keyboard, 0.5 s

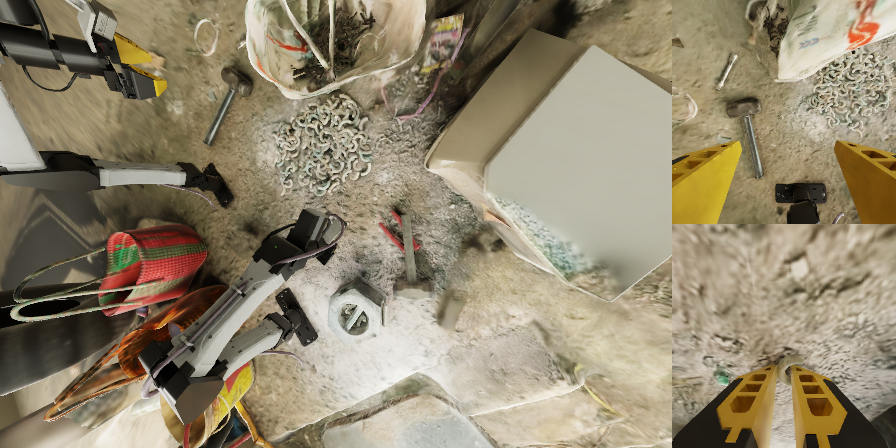R -245 569 -66, 1 100 1, 80 0 -60, 13. L -573 268 360, 38 87 31, 61 1 -79, 94. Camera 573, -37 93 -1, 93 37 0

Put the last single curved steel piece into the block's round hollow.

R> d1 r17 w6 x5
